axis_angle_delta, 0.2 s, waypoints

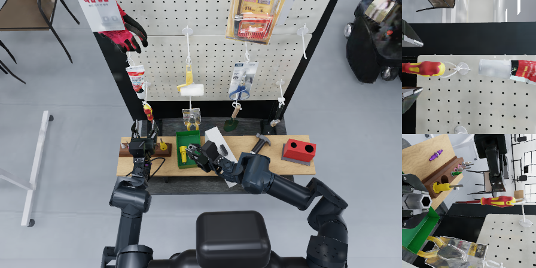R 466 104 275, 60 70 -38, 76 -65 0, 20. L 545 277 356, 100 -1 0, -1 -100 0, 58. Camera 15 48 1322, 44 1 -90, -1 -100 -2

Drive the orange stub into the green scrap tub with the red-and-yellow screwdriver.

right position: 0.0 0.0 0.0; rotation: 0.00 0.54 -0.84 0.2; gripper: 0.0
left position: 0.0 -0.1 0.0; rotation: 0.32 0.62 -0.72 0.6; gripper: 5.8
